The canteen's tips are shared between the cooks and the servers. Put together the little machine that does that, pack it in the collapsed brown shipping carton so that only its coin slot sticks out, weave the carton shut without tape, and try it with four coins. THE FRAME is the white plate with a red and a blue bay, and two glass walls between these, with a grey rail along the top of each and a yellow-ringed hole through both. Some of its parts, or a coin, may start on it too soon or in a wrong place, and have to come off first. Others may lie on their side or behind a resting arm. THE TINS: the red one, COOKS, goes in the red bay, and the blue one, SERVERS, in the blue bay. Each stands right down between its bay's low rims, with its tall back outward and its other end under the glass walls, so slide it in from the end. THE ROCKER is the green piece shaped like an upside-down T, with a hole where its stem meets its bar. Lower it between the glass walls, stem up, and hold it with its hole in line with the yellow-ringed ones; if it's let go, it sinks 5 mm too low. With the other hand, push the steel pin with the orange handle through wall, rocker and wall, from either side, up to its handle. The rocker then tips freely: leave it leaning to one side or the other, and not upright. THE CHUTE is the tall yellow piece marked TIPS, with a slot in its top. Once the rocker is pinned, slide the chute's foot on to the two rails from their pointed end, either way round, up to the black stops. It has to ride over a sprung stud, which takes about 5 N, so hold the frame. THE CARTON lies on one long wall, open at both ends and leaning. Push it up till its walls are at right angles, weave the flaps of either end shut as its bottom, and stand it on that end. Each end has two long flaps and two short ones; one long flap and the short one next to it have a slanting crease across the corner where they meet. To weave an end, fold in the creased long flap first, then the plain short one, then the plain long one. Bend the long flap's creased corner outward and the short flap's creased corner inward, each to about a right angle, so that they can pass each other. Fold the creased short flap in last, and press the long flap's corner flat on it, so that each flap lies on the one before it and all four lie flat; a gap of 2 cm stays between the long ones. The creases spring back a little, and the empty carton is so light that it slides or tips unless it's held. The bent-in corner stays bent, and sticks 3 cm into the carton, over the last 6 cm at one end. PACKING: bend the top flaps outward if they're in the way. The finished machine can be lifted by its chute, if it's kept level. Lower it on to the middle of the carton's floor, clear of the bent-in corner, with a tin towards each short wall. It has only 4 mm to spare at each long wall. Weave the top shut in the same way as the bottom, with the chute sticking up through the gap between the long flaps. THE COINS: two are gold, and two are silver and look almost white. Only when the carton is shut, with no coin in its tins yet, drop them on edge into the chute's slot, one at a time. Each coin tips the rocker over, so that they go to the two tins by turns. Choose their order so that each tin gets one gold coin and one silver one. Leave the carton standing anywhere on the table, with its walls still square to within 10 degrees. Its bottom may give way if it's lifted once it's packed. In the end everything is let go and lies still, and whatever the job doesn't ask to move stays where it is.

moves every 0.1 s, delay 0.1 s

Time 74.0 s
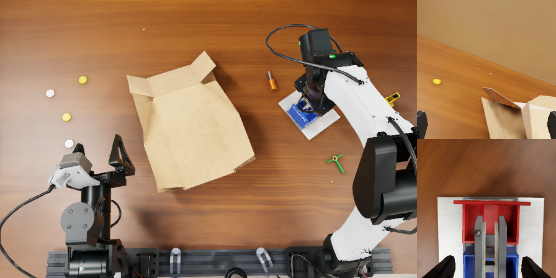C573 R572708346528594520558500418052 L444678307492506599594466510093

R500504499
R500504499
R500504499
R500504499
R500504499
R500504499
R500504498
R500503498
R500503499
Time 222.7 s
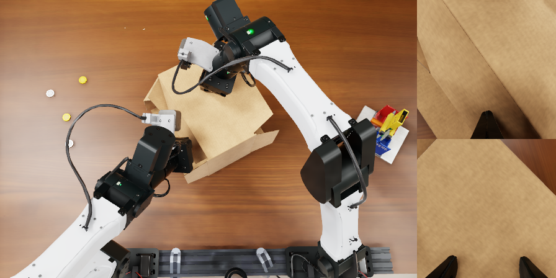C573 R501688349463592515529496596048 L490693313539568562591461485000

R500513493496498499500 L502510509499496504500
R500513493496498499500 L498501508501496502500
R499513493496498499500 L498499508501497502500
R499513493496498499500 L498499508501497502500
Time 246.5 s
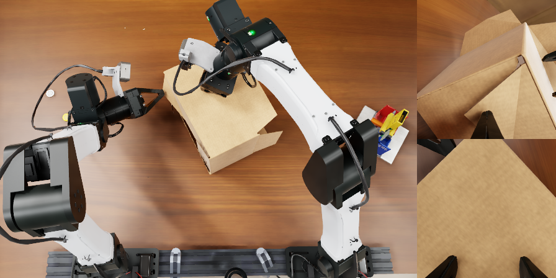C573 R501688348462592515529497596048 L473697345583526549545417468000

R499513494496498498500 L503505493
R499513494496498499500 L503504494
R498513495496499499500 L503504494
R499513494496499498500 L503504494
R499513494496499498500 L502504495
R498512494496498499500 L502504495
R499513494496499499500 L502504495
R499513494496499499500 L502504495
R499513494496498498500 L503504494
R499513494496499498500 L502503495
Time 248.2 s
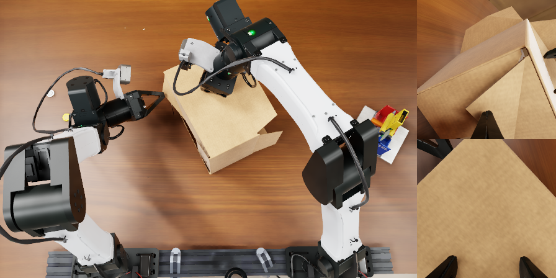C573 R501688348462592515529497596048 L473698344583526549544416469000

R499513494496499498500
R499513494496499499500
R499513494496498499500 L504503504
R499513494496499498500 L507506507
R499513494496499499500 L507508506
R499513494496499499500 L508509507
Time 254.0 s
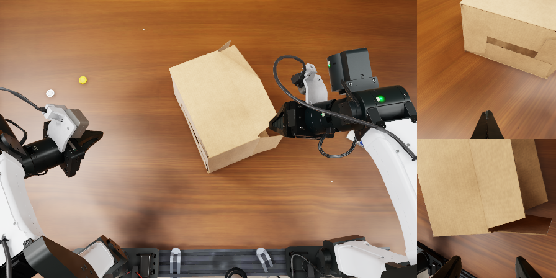C573 R539676315447584515585553504043 L444676312566554553565495424000

R519496491477534515495 L509506494
R517498493476533514500 L505504492498498497500
R515500496475533513500 L504503492499498497500
R513504500472531512500 L504503492499498497500
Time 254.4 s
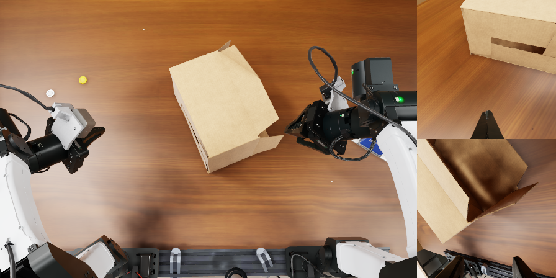C573 R546678312443582511573556460038 L445677313565555553563501422000

R511510503469530512500 L504503493499498497500
R509514509467527511500 L504502493500498497500
R506515513467525511500 L504502493500498497500
R505514518468524510500 L504502492499498497500
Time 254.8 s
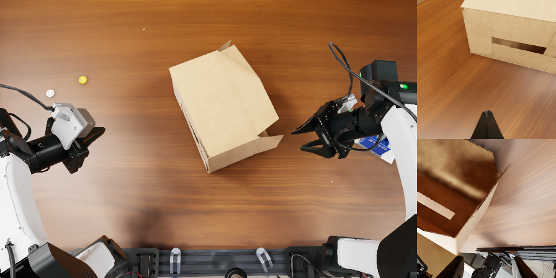C573 R550684311439579500554542427038 L445677313564555553563501422000

R506511523470524509500 L504502492499498497500
R505507522474522507500 L504502492499498497500
R503507521477519507500 L504502492500499497500
R494507516486515505500 L504502493500499497500
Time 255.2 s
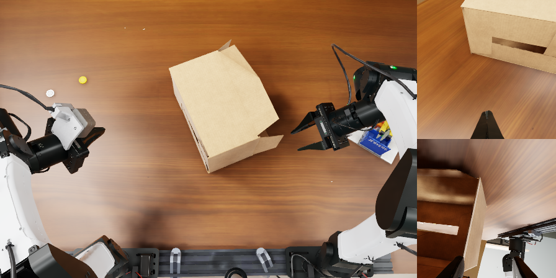C573 R551693313431571483533510406038 L445677313564555553563501423000

R486509513493511503500 L504502493499499497500
R488502509498508502500 L504502493499498496500
R491498504497505503500 L504502493499498496500
R497495505499504502500 L504502493499499496500
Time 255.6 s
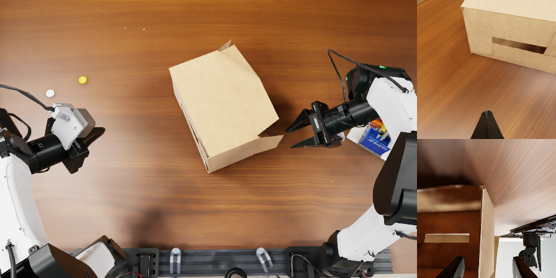C573 R549698316428566482522497403038 L445677313564555553563501423000

R498495506501503502500 L504502493500499497500
R499495506501502502500 L504502493500499497500
R499495506502502502500 L504502493499498496500
R499495506502502501500 L504502493499498496500
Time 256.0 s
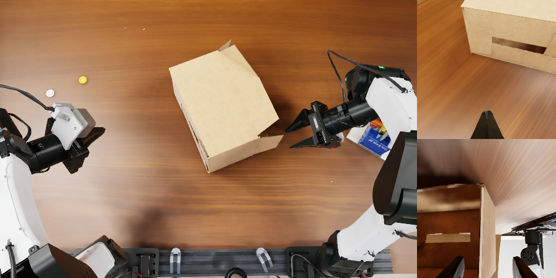C573 R549698316427566481521496402038 L445677313564555553563501423000

R499494506502502501500 L504502493499498496500
R499494506502502501500 L504502493500499497500
R499494506502502501500 L504502493500499497500
R499494506502502501500 L503501494500499497500
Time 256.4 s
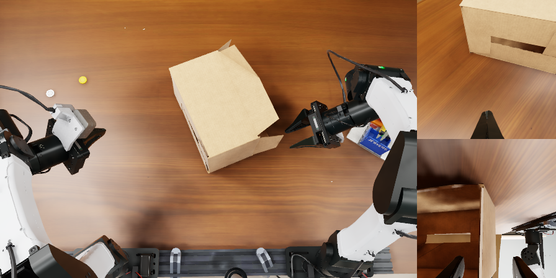C573 R549699316427566481521495402038 L445677313564555553563501423000

R499494506502502501500 L503500495500499497500
R499494506503502502500 L503500495500499497500
R499494506503501502500 L503500495500499497500
R499494506503501501500 L503500495500499497500
R499494506503501501500 L503500495500499497500
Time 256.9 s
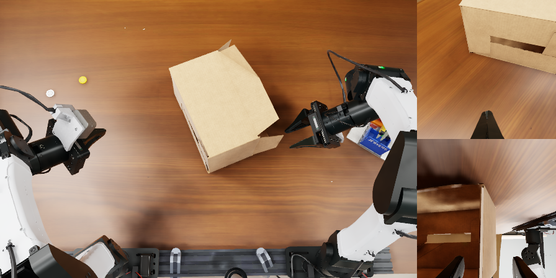C573 R549698316427566481521495402038 L446677313564555553563500423000

R499494505503501501500 L502499496
R499494505503501501500 L502499497
R499494505503501501500 L501499498
R499494506503501501500
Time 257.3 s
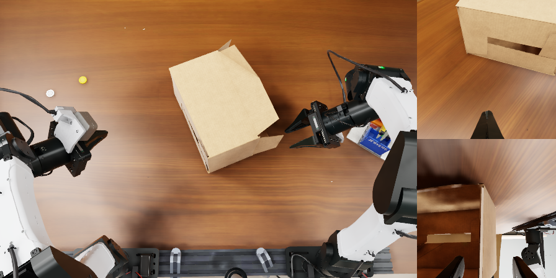C573 R549698316427566481521495402038 L447677312565554553563499422000

R499494505503501501500
R499494505503501501500
R493502505502501501500
R486509504501501501500
R487507502
R486507499498503501495
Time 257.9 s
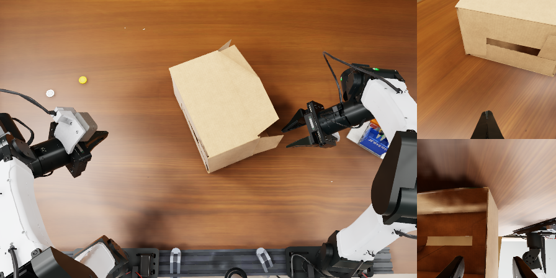C573 R547700317427566483521498402038 L447677311566554553563499423000

R487508501499503501495
R486507499498503501500
R490502500498502501500
R492501501
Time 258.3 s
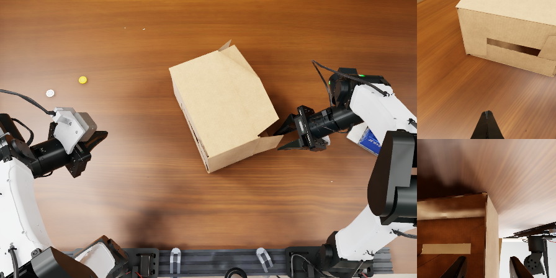C573 R543705315427566482521496402034 L447677311566553553564499423000

R492501502
R492502501
R492502500
R492502501
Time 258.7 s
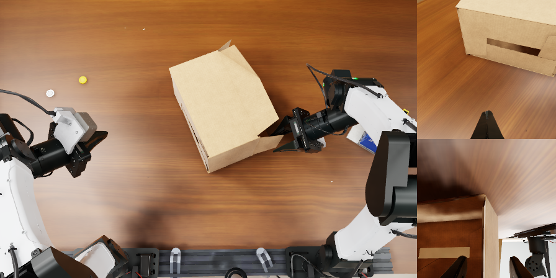C573 R540706315428566481521495402034 L447677311566553553563499423000

R492501501
R494499501
R496497502
R497496503
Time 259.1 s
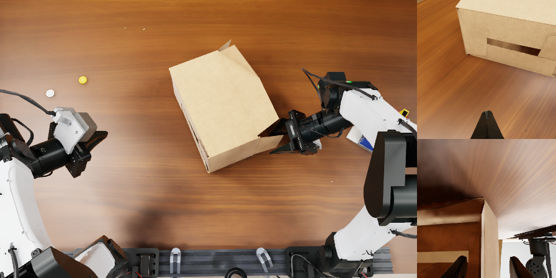C573 R538708314428566481521494402034 L447677311566553553563499423000

R498496504
R498496504
R498496503
R498496503
R498496503
R498496504
R498496504
R498496503
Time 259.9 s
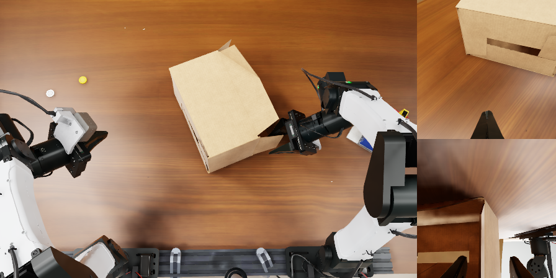C573 R538708314427566481520494402034 L447677311566553553563499423000

R499496503
R499496503
R499496503
R499496503
R499496503
R499497503
R499497503
R499497503
R499497502
R499497502501501501495
R500497502501501501495
R500497502501501501490
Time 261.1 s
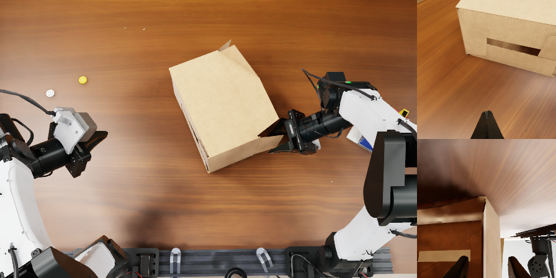C573 R538708314427565481520494402031 L447677311566553553563499423000

R500497501501500500490
R500498501501500500490
R500498502501500500490
R500498502501500500491
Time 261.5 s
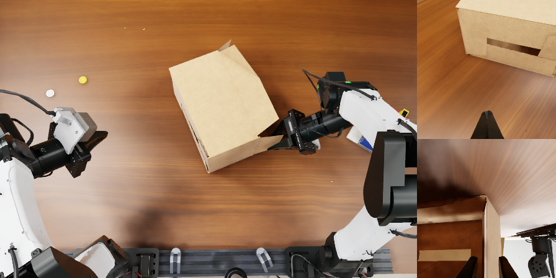C573 R538708314426565481519494402018 L447677311566553553563499423000

R500498502501500500493
R500498502501500500495
R500498502501500500495
R500498502
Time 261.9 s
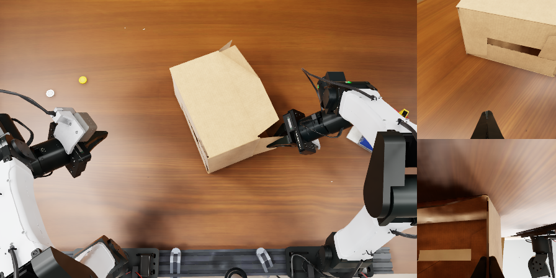C573 R538708314426565481519494402004 L447677311566553553563499423000

R501498502
R501498502
R500481508508498494505
R500465514515496488500
R501457513518494482500
R503457511518493479500
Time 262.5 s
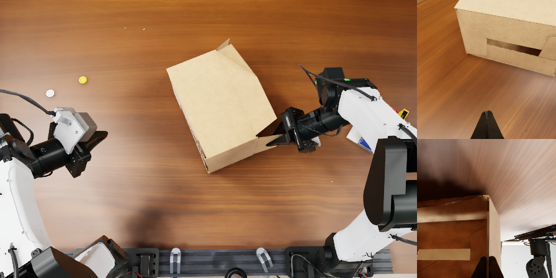C573 R537703315431570483523498403003 L447677311566553553563499423000

R506467505515492477500
R507475503513491475500
R509478504515491475500
R509477506517490475500
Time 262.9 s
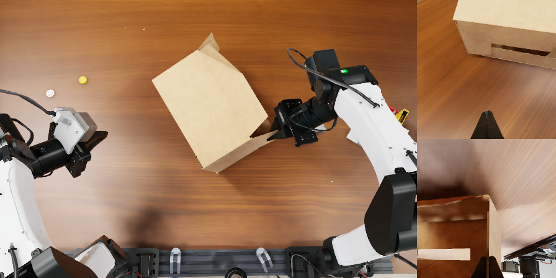C573 R536694315450585485534503406003 L447677311566553553563499423000

R510476507518489476500
R510477508519489477500
R512478509520488477500
R513478509521487478500
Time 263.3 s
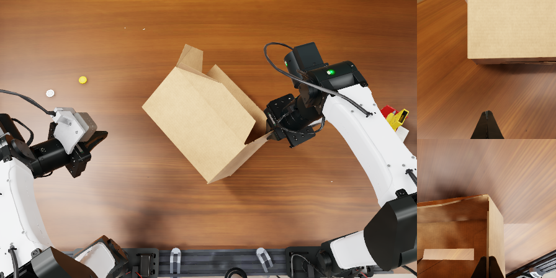C573 R535690314470595492547508412003 L447677311566553553563499423000

R514479510522487478500
R515480510523486478500
R516482511525485478500
R517484513526485479500
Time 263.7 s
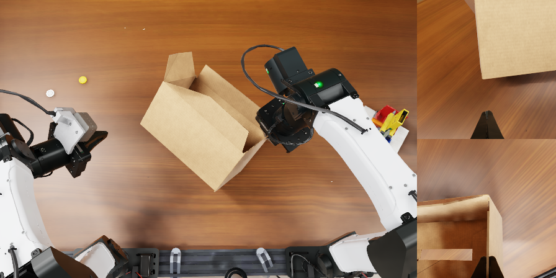C573 R535686314484599503560512421003 L447677311566553553563499423000

R517489511525484480500
R517493507523484480500
R516495506523484481500
R517497507523484481500
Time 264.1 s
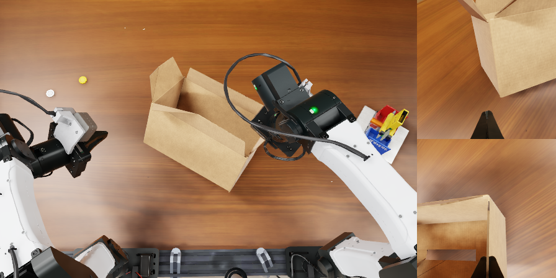C573 R535684316494597525575521437003 L447677311566553553563499423000

R518500508523484481500
R518502507523484482500
R518505506523484482500
R517507504522484483500
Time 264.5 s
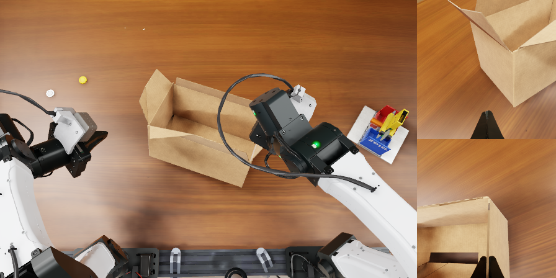C573 R535683318495588548586528457003 L447677311566553553563499423000

R516509502517487484500
R516511501512490486500
R514508501506494488500
R513507500503498489500
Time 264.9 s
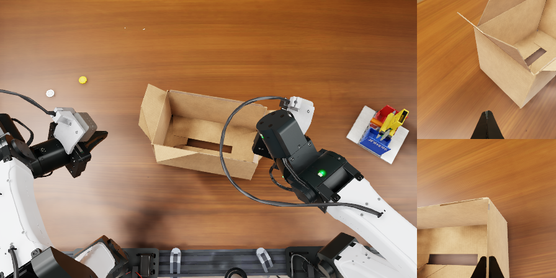C573 R536685319492576565593529478003 L447677311566553553563499423000

R512506501501500491500
R512506501501501492500
R511506501501501493500
R511506501501502493500
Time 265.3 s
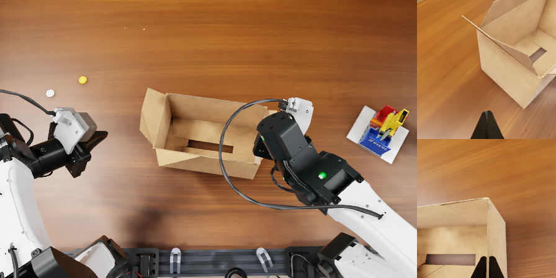C573 R536685319492575566595527481003 L447677311566553553563499423000

R511506501501502494500
R511506501501502494500
R511506501501502494500
R511506500500502494500
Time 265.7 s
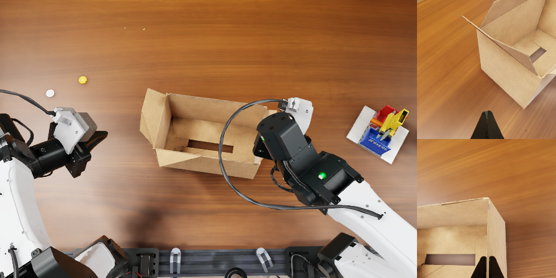C573 R536685319492575566595526482003 L447677311566553553563499423000

R511506500500502494500
R511505500500502494500
R511505500500502494500
R508505500500502494500
R505505500500502494500
R502505500500502494500
R501505501500502495500
R502505501500502496500
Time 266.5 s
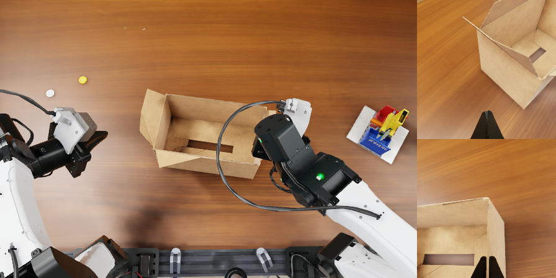C573 R536685319493575566595525482003 L447677311566553553563499423000

R503505502499502496500
R503505502499502497500
R503504502499502497500
R504504501499502497500
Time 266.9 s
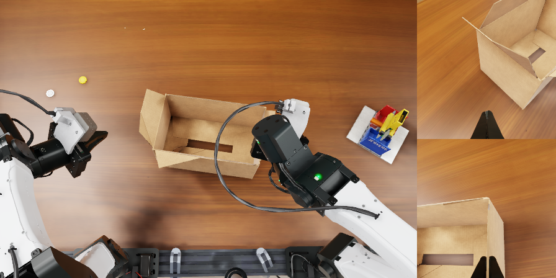C573 R536686318494574567596524482003 L447677311566553553563499423000

R503504502499502497500
R503504502499502497500
R503504501499502497500
R504504501499502497500
R504504501499502497500
R504504501499502497500
R504504501499502497500
R504504501499502497500
R504504501499502497500
R504504501499502498500
R504504501
R504504501
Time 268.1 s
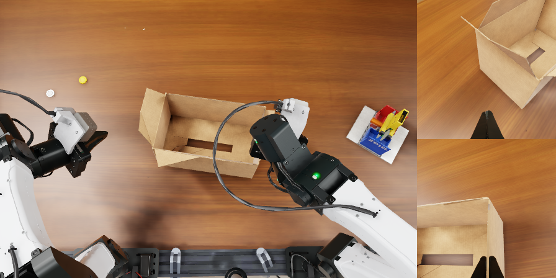C573 R535686319495574567596523481003 L447677311566553553563499423000

R504504500
R504504500
R504504501 L508481504504503503500
R504504500 L516463508508507507500
R504504500 L526452511511510509500
R504504500 L531451512512512510500
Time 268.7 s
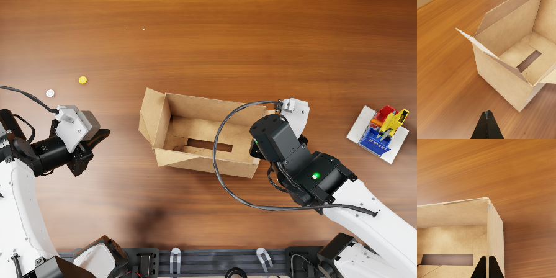C573 R535686319495574567595523481003 L449674311566554552561501421000

R504504500 L542471509509514508500
R504504500 L549488508509515508500
R504504500 L555499510512515507500
R504504500 L559507509512514505500
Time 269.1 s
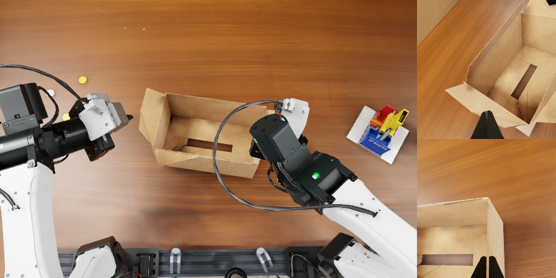C573 R535686319495574567595523481003 L463662315570552548544521413000

R504504500 L553520507509511502500
R504504500 L545530506506507501500
R504504500 L536541505504504500500
R503504500 L531546505503503499500
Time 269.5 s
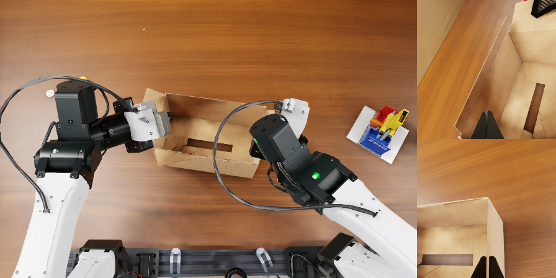C573 R535686319495574567595523481003 L482665319577545545526542413000

R503504500 L527541507500501499500
R503504500 L525536508496500500500
R504504500 L516522507495499501500
R504504500 L507513505496498501500
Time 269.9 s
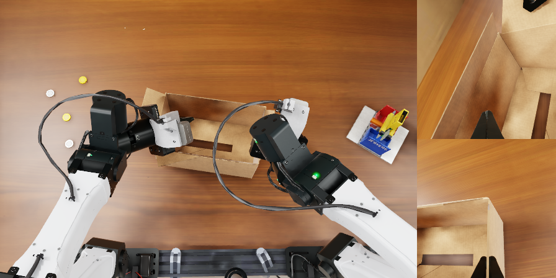C573 R535686319495574567595523481003 L493678321580541543522547415000

R504504500 L502507504498497501500
R503504500 L503505503
R503504500 L503506502
R504504500 L503505502
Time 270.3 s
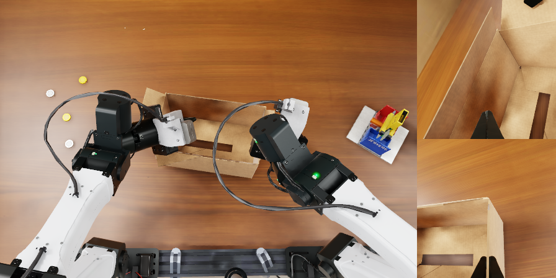C573 R535686319495574567595523481003 L493679321580542544523546414000

R504504500 L502504502
R504504500 L502504502
R503504500 L503504502
R503504500 L503504502
R503504500 L502504502
R504504500 L503504502
R504504500 L503504502
R504504500 L502504502
R503504500 L503504502
R503504500 L513501512501499500500
R503504499 L523497522503499499500
R503504499 L527504524
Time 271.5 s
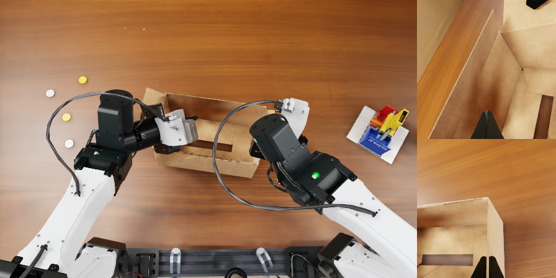C573 R535686319495574567595523481003 L495679322580541544522547415000

R503504500 L527506525499498500500
R503504500 L520502527499497500500
R503504499 L515498530499497500500
R503504499 L510491533500497500500
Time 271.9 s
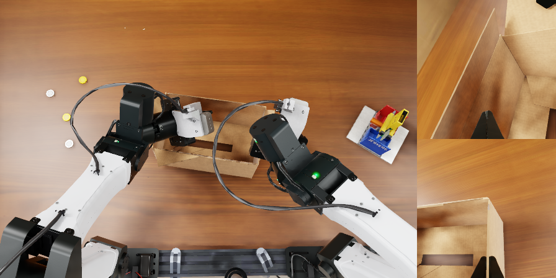C573 R535686319495574567595523481003 L502683327581542542521546414000

R503504500 L509488534
R503504500 L508491534501498500500
R503504499 L507495531
R503504499 L507497528
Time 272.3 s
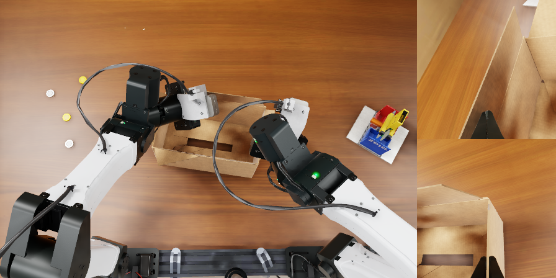C573 R535686319495574567595523481003 L504682337580542543522545413000

R503504499 L506496520
R503504499 L504496514
R502504499 L500493507
R502504499 L498491504
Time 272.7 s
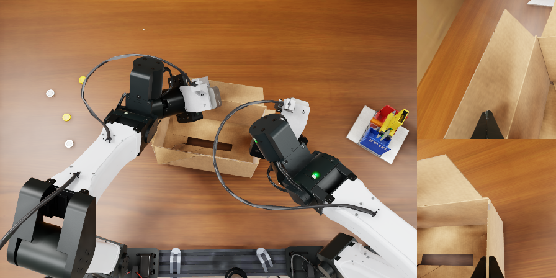C573 R535686319496574567595524480003 L505682340580543542522544413000

R502504499 L497490503
R503504499 L496486502
R503504499 L495484501503500500500
R502504499 L495483499503500500500
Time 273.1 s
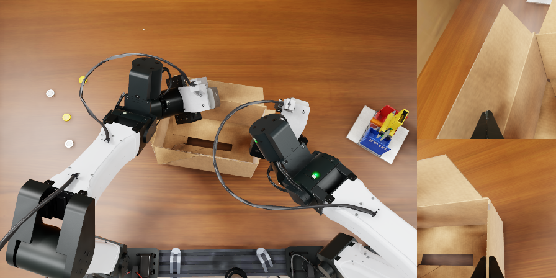C573 R535686319496574567595524480003 L504683339579544542523542412000

R502504499 L495484500504500499500
R502504499 L498484502505500499500
R502504499 L499487502504500499500
R502504499 L501491502503500500500
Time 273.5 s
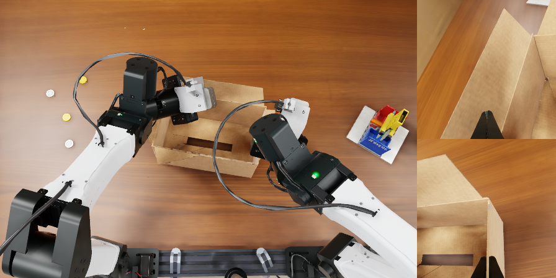C573 R535686319496574567595524480003 L503680338579544542523543412000

R502504499 L501492502503500500500
R502504499 L500492503503500500500
R502504499 L500492503503500500500
R502504499 L501491503503500500500
R502504499 L501491503503500499500
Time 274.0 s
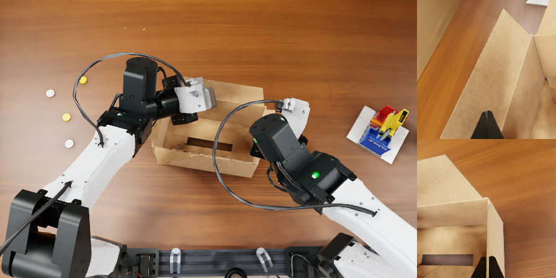C573 R535686319496574567595524480003 L503680338579544542523542412000

R502504499 L501491503504500499500
R502504499 L501491503504500499500
R502504499 L501491503503500499500
R502504499 L500492503503500500500
R502504499 L500492503503500500500
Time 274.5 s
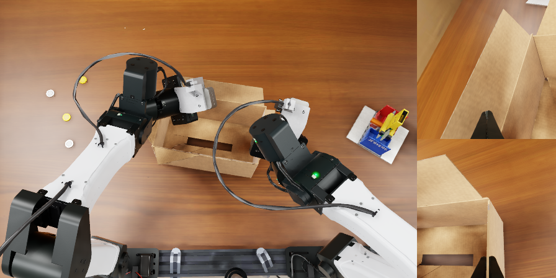C573 R535686319496574567595524480003 L503680338579544542523543412000

R502504499499499497535 L501491503503500500500
R502504499499499497535 L501491503503500499500
R501499500501499499520 L500491503503500499500
R501493502503499501500 L501491503503500499500
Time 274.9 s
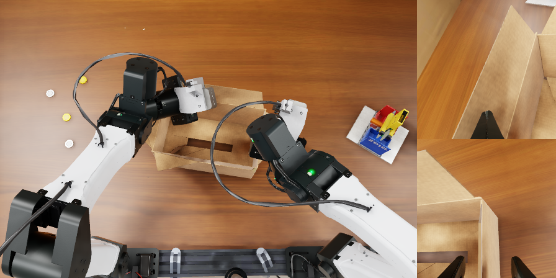C573 R536688318498577564596520479037 L503681338579544542523542412000

R501493502503499501500 L501491504504500499500
R500493501504499501500 L500491504504500499500
R500472499505499503500 L501469506506500499500
R500450498507500505500 L501447509508500498500
R498436493509500507500 L495440507505496498500
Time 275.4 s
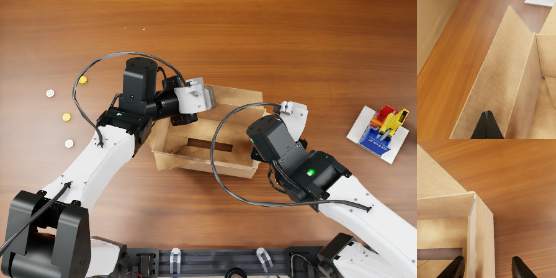C573 R538689316500579561596516479037 L502679337579545541523541412000

R495430489512500509500 L487444504502493499500
R500432484512501509500 L472458496492486500500
R506430485513503509500 L461464495486479501500
R512419495517505512500 L452467494482473501500
